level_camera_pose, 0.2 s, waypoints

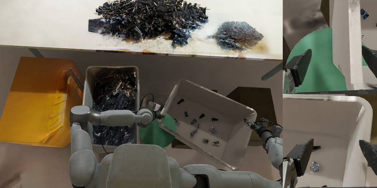R 726 1236 266, 5 80 60, 94 15 -29, 71. L 128 1311 330, 36 90 25, 88 -23 -42, 72. Camera 1087, 0 94 35, 100 0 0
R681809316505580560594515471071 L532828333536590525588477458072

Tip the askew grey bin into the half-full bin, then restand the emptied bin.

R681809316505580560594515471070 L528829333532591527589480459070
